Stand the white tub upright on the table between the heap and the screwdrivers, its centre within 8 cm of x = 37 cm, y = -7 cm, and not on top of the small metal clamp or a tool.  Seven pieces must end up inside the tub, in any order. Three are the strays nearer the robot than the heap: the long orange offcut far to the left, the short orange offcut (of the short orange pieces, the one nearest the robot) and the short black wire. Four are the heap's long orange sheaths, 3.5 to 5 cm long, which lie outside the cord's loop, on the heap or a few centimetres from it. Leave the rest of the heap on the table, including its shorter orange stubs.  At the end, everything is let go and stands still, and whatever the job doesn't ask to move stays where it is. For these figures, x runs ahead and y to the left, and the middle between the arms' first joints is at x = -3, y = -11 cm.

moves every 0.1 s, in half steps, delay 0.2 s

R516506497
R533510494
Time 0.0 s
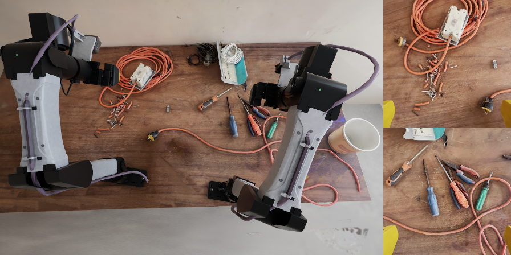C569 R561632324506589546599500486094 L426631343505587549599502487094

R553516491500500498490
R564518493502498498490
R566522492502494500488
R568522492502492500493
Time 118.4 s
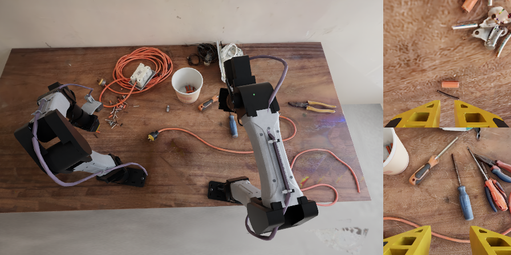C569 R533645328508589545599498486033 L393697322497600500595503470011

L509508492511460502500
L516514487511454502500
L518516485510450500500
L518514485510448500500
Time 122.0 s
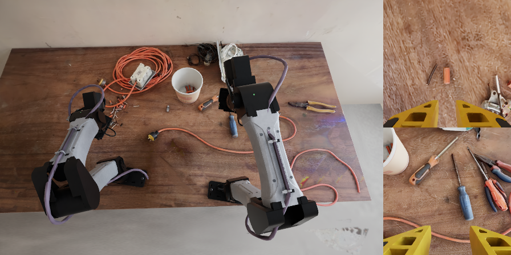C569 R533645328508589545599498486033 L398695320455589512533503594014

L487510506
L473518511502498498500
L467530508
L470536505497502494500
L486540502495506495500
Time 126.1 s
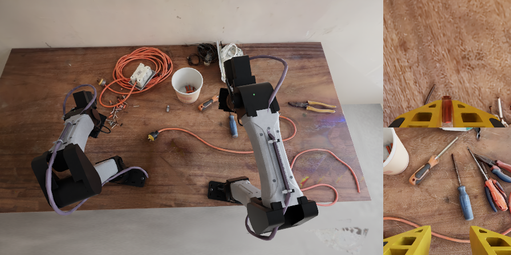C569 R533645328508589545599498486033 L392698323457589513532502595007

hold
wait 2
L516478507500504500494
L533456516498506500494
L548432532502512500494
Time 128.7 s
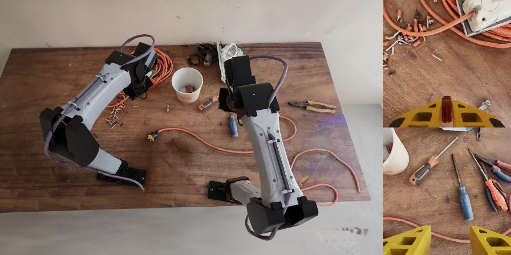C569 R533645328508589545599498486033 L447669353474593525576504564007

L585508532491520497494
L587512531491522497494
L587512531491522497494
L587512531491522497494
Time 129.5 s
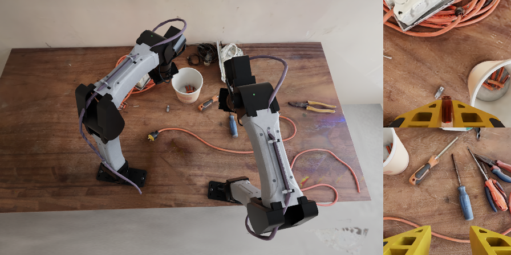C569 R533645328508589545599498486033 L472666366483595526587502548007

L591522531491526497494
L588534527491526497494
L586546525492526499494
L568574514490522500494
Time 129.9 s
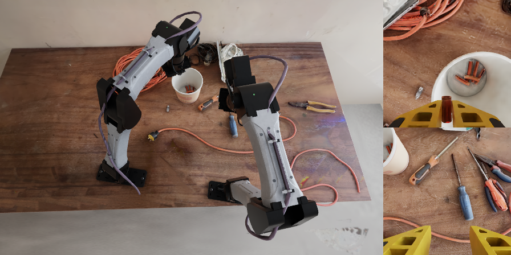C569 R533645328508589545599498486033 L484666373488596526592501539007

L552594507490516502494
L532604496490510502494
L518612485489508506494
L512594476487506506494
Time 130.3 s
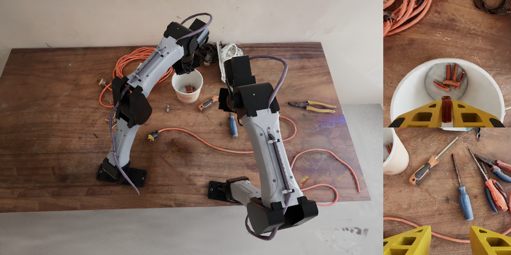C569 R533645328508589545599498486033 L492674378492596528595498532007

L510572476491506506494
L513556481494506503494
L510556478492506503494
L510544478494504503494
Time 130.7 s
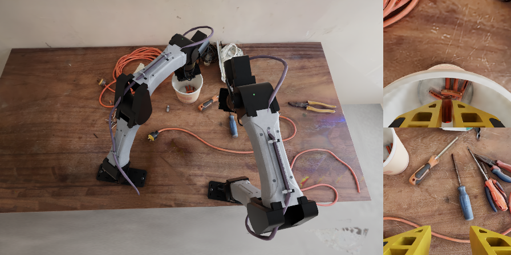C569 R533645328508589545599498486033 L492686378490596525595501531007

L511540480494504503494
L511536480494504501494
L511538480494504501494
L509540480494504503494
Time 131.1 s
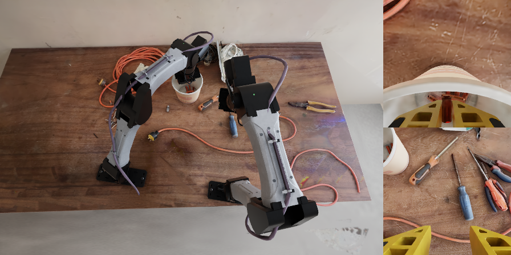C569 R533645328508589545599498486033 L492689378490596525595502531007

L509534480494504503494
L509534480494504503494
L509536480494504503494
L509534480494504503494
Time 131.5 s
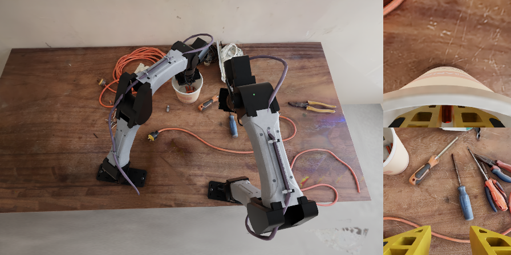C569 R533645328508589545599498486033 L492692377491596525595501531007

L508530478494504503494
L509526480494504503494
L509524480494504503494
L509524480494504503494
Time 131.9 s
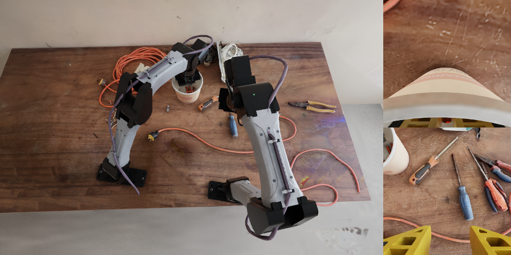C569 R533645328508589545599498486033 L492693377490596525595502531007

L509524480494504503494
L509520484
L506514489
L501510496
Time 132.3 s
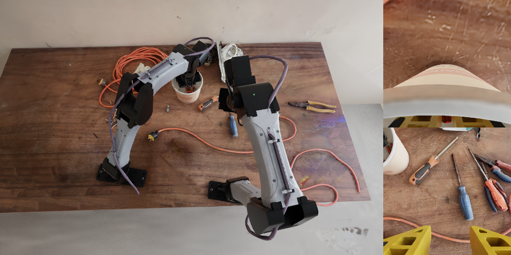C569 R533645328508589545599498486033 L493694375490597523596503529007

L500510498
L500508498
L500506500
L498506500
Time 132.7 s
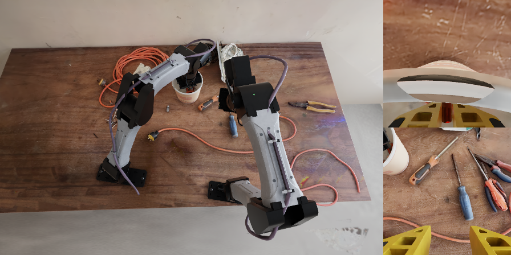C569 R533645328508589545599498486033 L494695375490597523596503529007

L498506500
L498506500
hold
hold
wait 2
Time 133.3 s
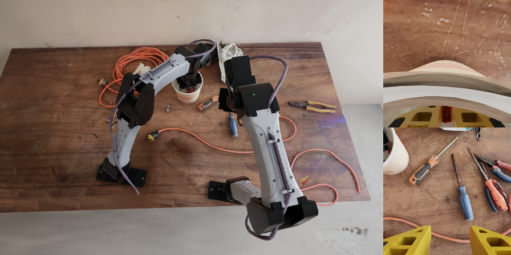C569 R533645328508589545599498486033 L494696375490597523596503529007

L500500500500500500514
L500500500500500500513
L500500500500500500509
hold
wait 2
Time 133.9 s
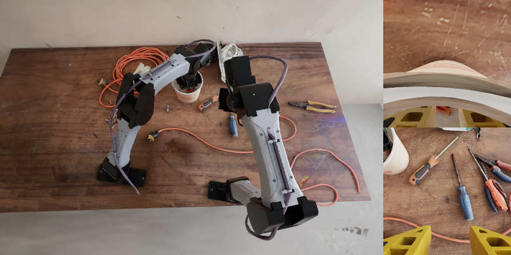C569 R533645328508589545599498486033 L494696375490597523596503529019

L500476502505500495500
L503452506511500492500
L503410504509500492500
L503364506511500492500
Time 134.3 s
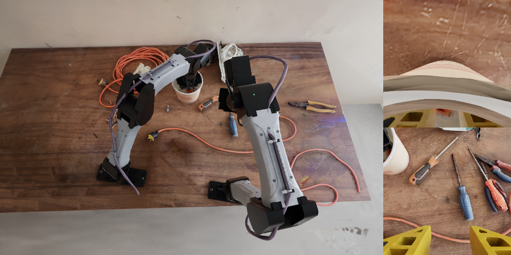C569 R533645328508589545599498486033 L494697375490597522596504529019

L497334507514498489500
L489330508518498487500
L464366490512496488500
L448398479512492488500
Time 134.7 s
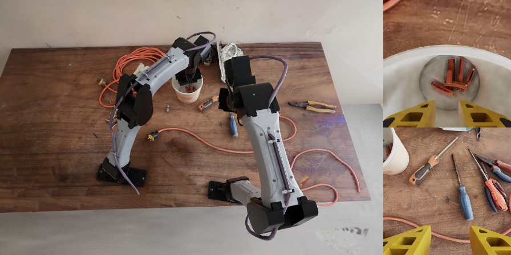C569 R533645328508589545599498486033 L492682373489597520596505529019

L426430470506490489500
L417454466503488491500
L416468464501488492500
L420474461501490492500
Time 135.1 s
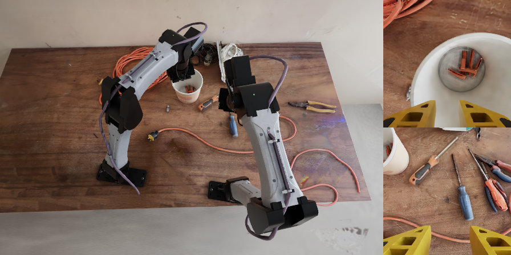C569 R533645328508589545599498486033 L483674368491597521594502533019

L422474459503490491500
L422476461503492491500
L422478461503492493500
L422482461503492493500
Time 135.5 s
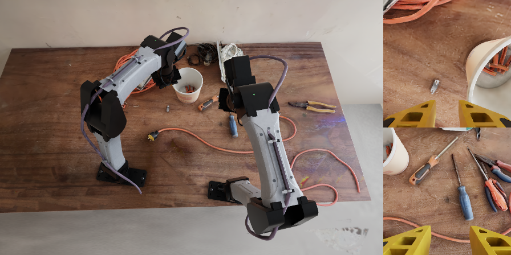C569 R533645328508589545599498486033 L470675361491598517592502539019

L424486461501492494500
L424486461501490494500
L426488462503492493500
L426490462503492493500
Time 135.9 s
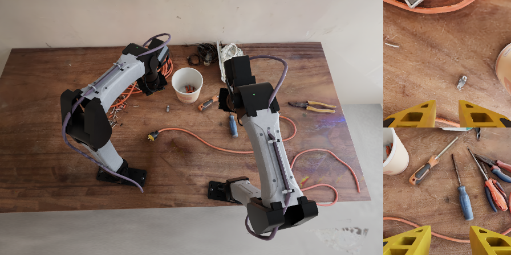C569 R533645328508589545599498486033 L457677354491599513590502544019

L426490462503492493500
L426492462503492493500
L426494460503494493500
L428496460501494494500
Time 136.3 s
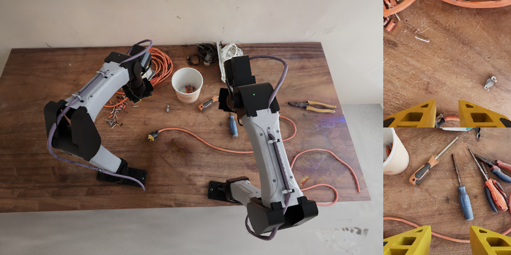C569 R533645328508589545599498486033 L445679347492599510587502550019

L428496462501494494500
L428496462501494494500
L428498462503496495500
L430498462503496495500
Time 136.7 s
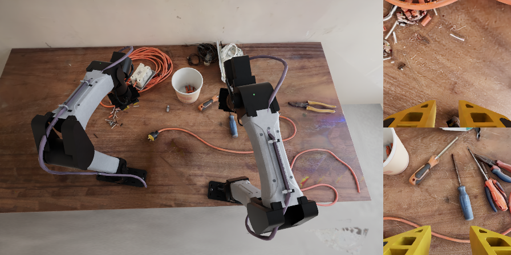C569 R533645328508589545599498486033 L432682340494600505583502555019

L430498462503496495500
L430500462501496496495
L430500462502498498495
L430502462502498498500
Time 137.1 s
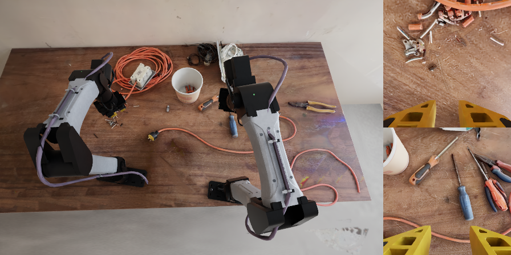C569 R533645328508589545599498486033 L419684333495600502579502561017

L430502462504498497500
L428502462504498497500
L430502462502500498500
L430502462502500500500
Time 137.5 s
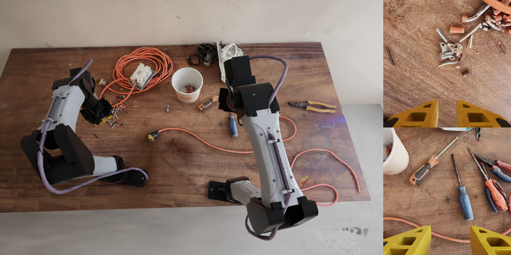C569 R533645328508589545599498486033 L407687326497600499575503566014

L455498475
L460504479502502500500
L462508480
L457512475500498498500
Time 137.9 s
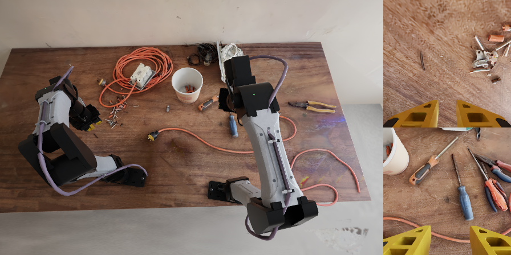C569 R533645328508589545599498486033 L398688321498600498574503567014

L475506482
L482508489
L484510493502502500500
L484514491
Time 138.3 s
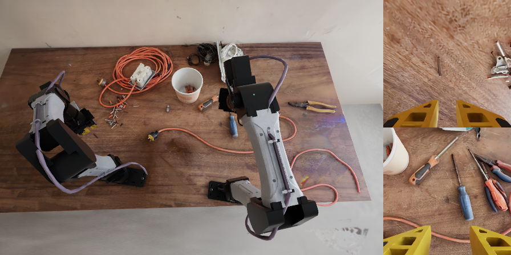C569 R533645328508589545599498486033 L393690318499600497573503568014

L486512490500498498500
L488508492
L491508494
L493510495
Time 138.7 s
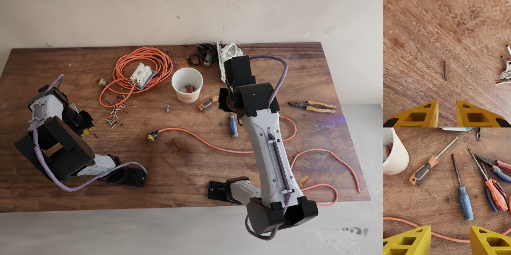C569 R533645328508589545599498486033 L391693317500600496573503569014

L493512495
L495508497
L495502497
L496496499
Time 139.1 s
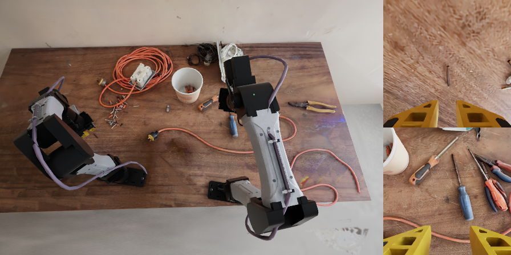C569 R533645328508589545599498486033 L390696317500600496573503568014

L496496499
L496496499
L496496499
L498496500
L500496500
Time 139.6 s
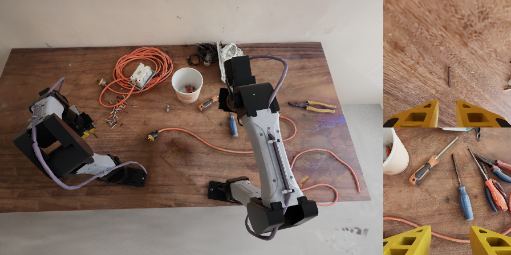C569 R533645328508589545599498486033 L390696317500600496573503569014

L500496500
L500496500
L498494502
L498494502
L498496502
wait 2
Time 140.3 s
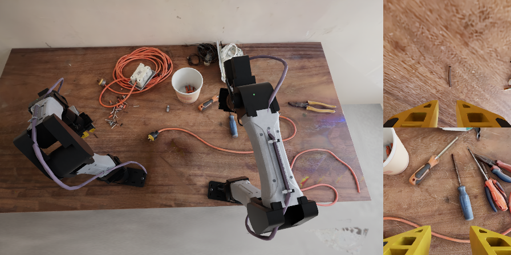C569 R533645328508589545599498486033 L390695316500600497573502569014

hold
L501514504500502502500
L499528506
L505540503
L508544499496504499500
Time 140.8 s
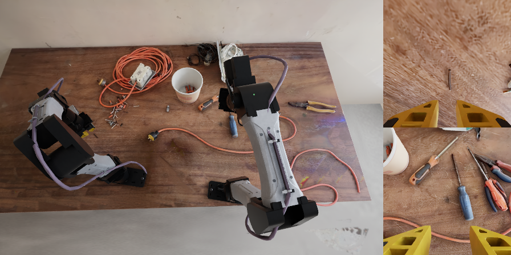C569 R533645328508589545599498486033 L389697318498600499572502569014

L511540496495504497500
L511534494493502495500
L509530494493502495500
L509532496493502495500
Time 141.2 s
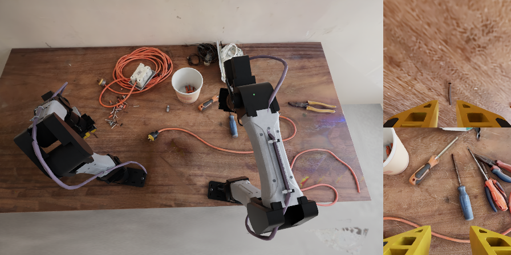C569 R533645328508589545599498486033 L389701318497600500572502569014

L509526494493502495500
L509526494495502495500
L509526496495502497500
L511526496495504497500
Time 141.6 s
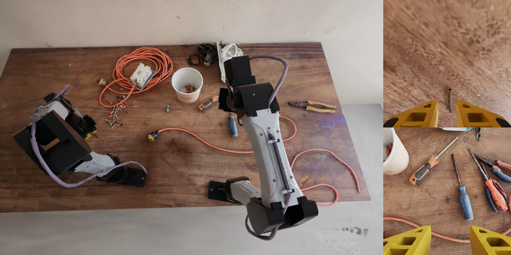C569 R533645328508589545599498486033 L388704318497600500573502569014

L511522494493502495500
L509520494493502495500
L509518496493502497500
L509516496495502497500
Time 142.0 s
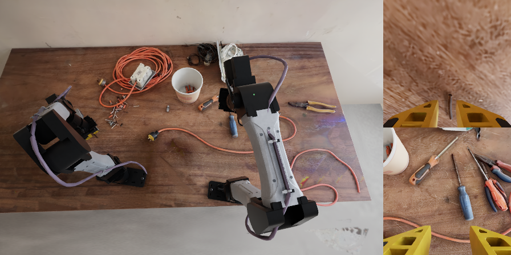C569 R533645328508589545599498486033 L389706318497600500573502569014

L509514494495502497500
L509512494495502497500
L509510496495502497500
L508510499495502497500
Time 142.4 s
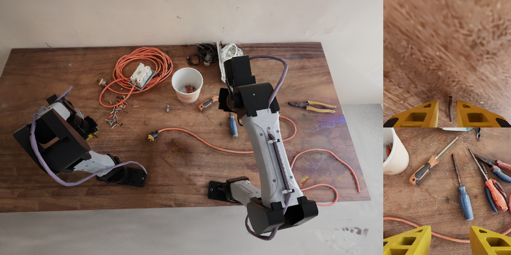C569 R533645328508589545599498486033 L389706318497600500573502569014

L506510497495502497500
L506508499
L504502499
hold
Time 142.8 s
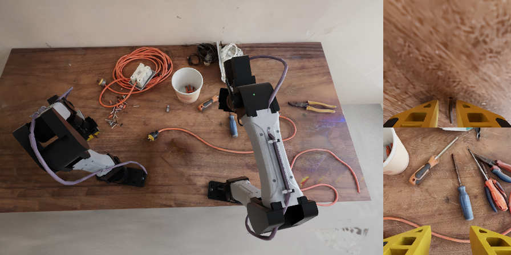C569 R533645328508589545599498486033 L389707317498600498573502569014

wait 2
L502504500
L502506500
L502506500
L502506500
L502506500
L502506500
L502506500
L502506500
L502506500
L502506500
L502506500500500498494
L502506500500500498494
L502506498
L504506497
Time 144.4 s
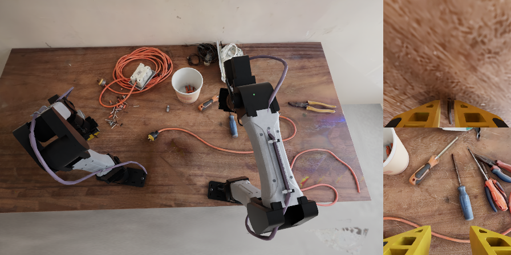C569 R533645328508589545599498486033 L389707318498600498573503568007

L504506497
L504506497
L504506497498500498493
L504506497498500498493
L504506497
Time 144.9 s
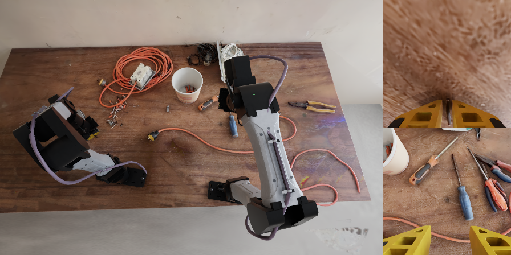C569 R533645328508589545599498486033 L389707318498600498573503568003

L504506497
L504506497
L502500500500500500498
L500496500502500502498
L497486505507500505498
L494476509512500508498
L497452505505500503498
L496432503497500496498
L492440510
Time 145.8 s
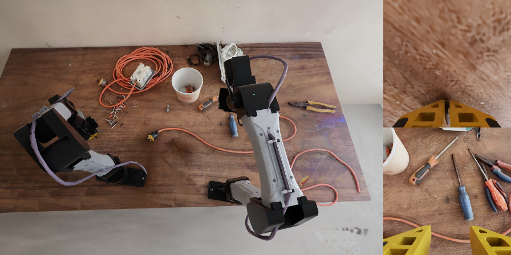C569 R533645328508589545599498486033 L390706317498600499573503568003

L478456526509500506498
L481472522510500508498
L485476517507500507498
L485476517507500507498
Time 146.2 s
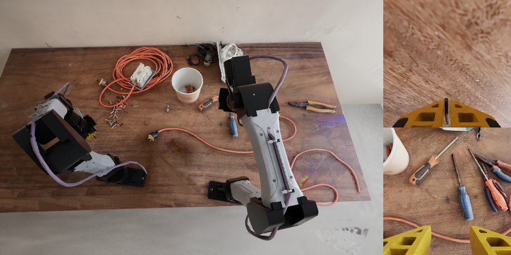C569 R533645328508589545599498486033 L391702316501600494573503568003

L485476517507498507498
L486480513507498507498
L491486508505498503498
L496492503
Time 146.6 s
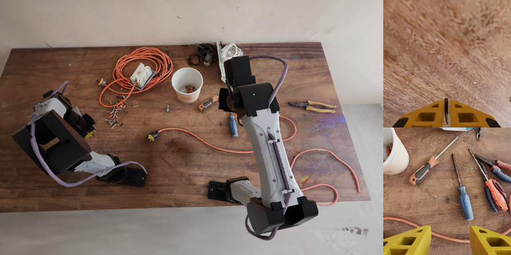C569 R533645328508589545599498486033 L389700318499600497573503568003

L496496501
hold
hold
L516476509502502500498
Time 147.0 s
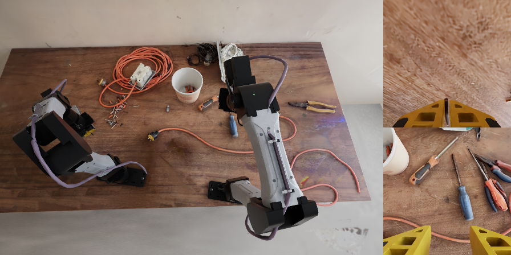C569 R533645328508589545599498486033 L389699318498600498573503568003

L532454519
L546428532507508503498
L554418539509510505498
L555426537509508505498
L551438536509506505498
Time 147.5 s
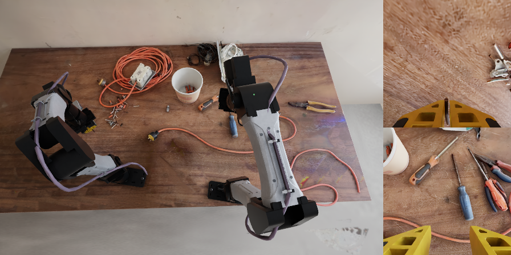C569 R533645328508589545599498486033 L396688321498600499578502563003

L553452535507506503498
L557458535504506501498
L559466536504504501498
L562472538505504503498
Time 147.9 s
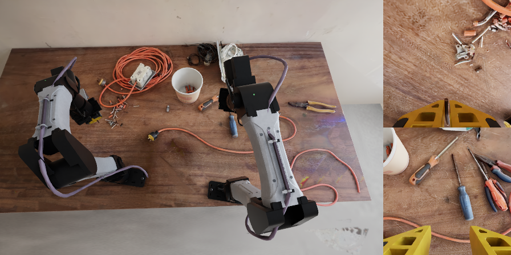C569 R533645328508589545599498486033 L406678327497600502583501556003

L565480537505504503498
L567488537503504504498
L565496537500502502498
L564502538499502504498
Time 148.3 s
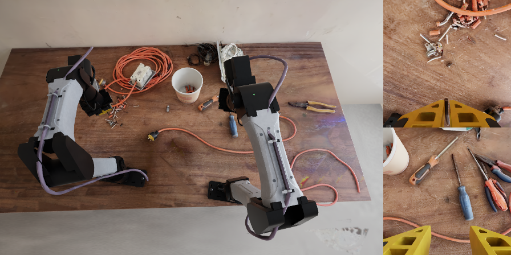C569 R533645328508589545599498486033 L418673334497600508587499550003

L564506538499502504498
L562506540501502506498
L560504542501502506498
L561504544503502508498
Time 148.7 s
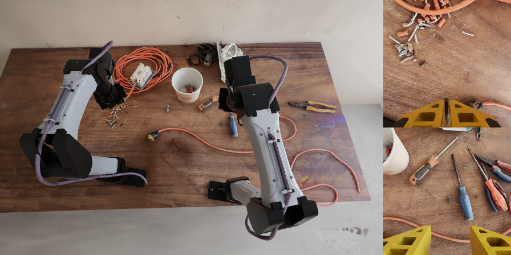C569 R533645328508589545599498486033 L431671339498600509590498544003

L563504546503504508498
L563506546503504508498
L563506546503504508498
L563506546504504509498
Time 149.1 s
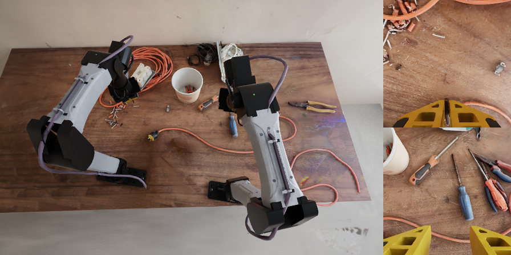C569 R533645328508589545599498486033 L443670346498599512592498539003

L563506548504506509498
L563508548504506509498
L561510544504506509498
L562510542502506510498
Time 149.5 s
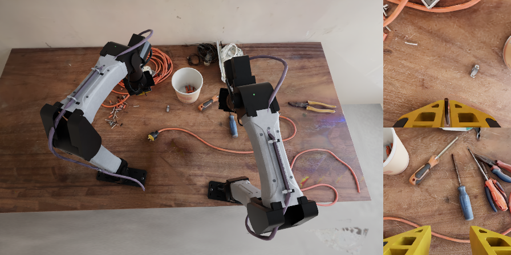C569 R533645328508589545599498486033 L455669353497599515594497533003

L562510542502506510498
L563510544502506510498
L563512544504508509498
L563512544504508509498
